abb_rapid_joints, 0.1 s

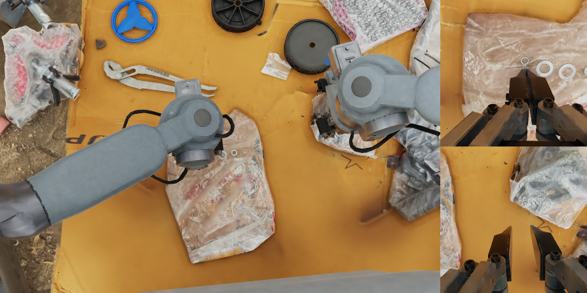R joints 0 40 -79 106 129 -26 54, 309 -195 133, 0 0 -100, 16 -99 0, 19. L joints 33 -65 49 -83 -117 23 -66, 309 50 25, 0 -1 -100, 4 -100 1, 3. Camera 120 28 1193, 17 -2 -99, -10 -99 0
T_ROB_R: MoveAbsJ [-0.1,39.9,-79.1,105.5,128.8,-25.9,53.9], vmax, fine, tool0;
T_ROB_R: g_MoveTo 19.2;
T_ROB_L: MoveAbsJ [32.5,-64.6,48.7,-82.8,-116.8,22.6,-66.1], vmax, fine, tool0;
T_ROB_L: g_MoveTo 2.6;

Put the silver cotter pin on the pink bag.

T_ROB_R: g_MoveTo 19.3;
T_ROB_L: MoveAbsJ [31.7,-64.9,50.1,-82.3,-117.3,21.9,-66.0], vmax, fine, tool0;
T_ROB_L: g_MoveTo 17.6;
